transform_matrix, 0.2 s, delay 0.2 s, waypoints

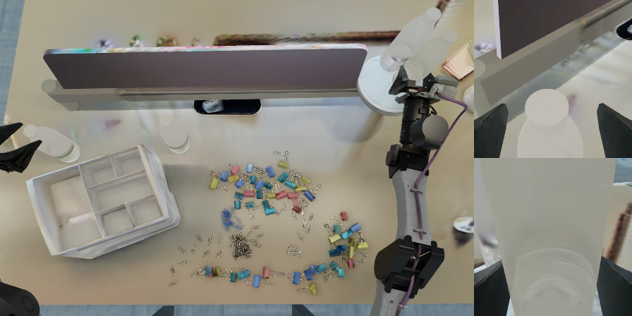R 742 -470 220, 97 -16 19, -16 -99 0, 59. L 572 504 219, 76 -65 0, -65 -76 -1, 66. Camera 316 -3 1002, 24 -1 -97, 0 -100 1
right matrix: -0.189 -0.160 0.969 0.742 0.027 -0.987 -0.157 -0.470 0.982 -0.004 0.191 0.220; gripper: 0.059
left matrix: -0.009 -0.651 0.759 0.572 -0.010 -0.759 -0.651 0.504 1.000 -0.013 0.000 0.219; gripper: 0.066

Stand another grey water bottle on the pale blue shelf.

right matrix: -0.195 -0.166 0.967 0.741 0.025 -0.986 -0.165 -0.488 0.981 -0.008 0.196 0.220; gripper: 0.041
left matrix: 0.005 -0.645 0.764 0.583 -0.002 -0.764 -0.645 0.501 1.000 0.002 -0.005 0.204
